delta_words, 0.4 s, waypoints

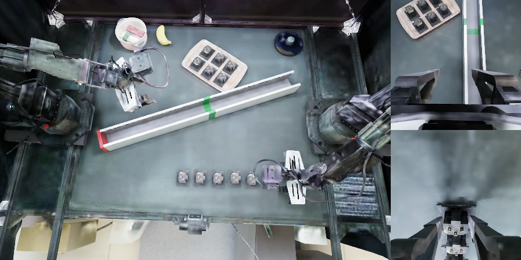R 249 780 76, -31 95 2, -3 2 -100, 31. L -140 655 319, 54 82 18, 32 0 -95, 54. Camera 813, 0 96 30, 100 1 0

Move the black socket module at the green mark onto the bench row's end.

R left 1 down 2 near 1 tipnear 1 tipleft 1 open 18 L open 1
